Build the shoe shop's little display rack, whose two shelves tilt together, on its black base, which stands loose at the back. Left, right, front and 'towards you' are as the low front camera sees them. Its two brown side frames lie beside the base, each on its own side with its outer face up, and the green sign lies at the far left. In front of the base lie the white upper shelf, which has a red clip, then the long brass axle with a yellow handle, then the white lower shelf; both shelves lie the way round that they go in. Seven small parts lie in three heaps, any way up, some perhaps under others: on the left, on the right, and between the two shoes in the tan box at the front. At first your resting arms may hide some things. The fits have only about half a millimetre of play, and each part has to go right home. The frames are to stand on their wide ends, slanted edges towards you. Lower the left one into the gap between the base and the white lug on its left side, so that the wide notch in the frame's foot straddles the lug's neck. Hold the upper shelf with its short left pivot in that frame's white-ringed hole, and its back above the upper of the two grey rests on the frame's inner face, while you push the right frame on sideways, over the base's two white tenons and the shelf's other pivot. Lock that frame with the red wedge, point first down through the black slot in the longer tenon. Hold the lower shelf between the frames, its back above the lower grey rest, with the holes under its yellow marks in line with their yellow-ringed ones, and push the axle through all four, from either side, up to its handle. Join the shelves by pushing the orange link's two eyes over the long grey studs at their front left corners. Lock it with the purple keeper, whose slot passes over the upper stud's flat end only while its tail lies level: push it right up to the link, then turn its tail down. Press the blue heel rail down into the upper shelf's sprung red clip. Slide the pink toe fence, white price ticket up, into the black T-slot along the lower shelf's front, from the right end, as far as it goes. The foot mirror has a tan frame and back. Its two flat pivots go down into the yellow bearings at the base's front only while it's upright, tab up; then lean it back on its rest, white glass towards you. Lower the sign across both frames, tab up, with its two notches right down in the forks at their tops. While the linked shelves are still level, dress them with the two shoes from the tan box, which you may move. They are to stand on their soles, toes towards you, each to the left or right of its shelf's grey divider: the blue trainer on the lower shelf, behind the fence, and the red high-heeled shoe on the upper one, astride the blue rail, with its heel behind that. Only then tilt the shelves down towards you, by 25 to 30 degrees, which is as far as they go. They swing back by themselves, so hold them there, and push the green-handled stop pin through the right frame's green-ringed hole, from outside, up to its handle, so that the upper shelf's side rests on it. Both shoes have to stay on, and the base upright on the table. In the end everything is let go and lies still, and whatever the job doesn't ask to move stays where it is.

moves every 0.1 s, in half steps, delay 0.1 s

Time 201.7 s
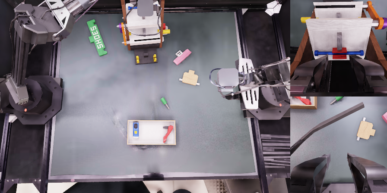C579 R564657285469595499504500400029 L495657370498599515600501510041

L496510501
L498508499
L498510499
L498512499
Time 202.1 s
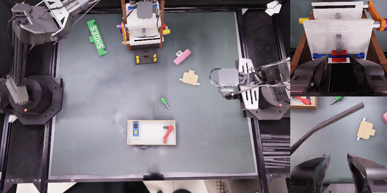C579 R564657285469595499504500400029 L495660370498599515600501509041

L499512497
L497510497
L496512499
L496514499
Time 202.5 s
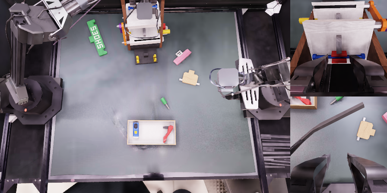C579 R564657285469595499504500400029 L495660370499599516600500510041

L499512497
L496512499
L496512499
L496514499
L496512499
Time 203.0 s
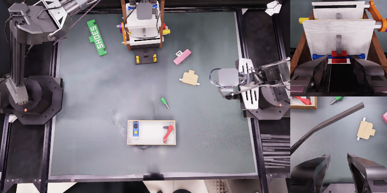C579 R564657285469595499504500400029 L495660370499599516600499510041

L496512499
L498510499
L498508499
L498508499
L501508498
L498510499
L498508499
L498508499
L498508499
L498508499
L498508499
L501508498
R497504509496510499512 L498504499
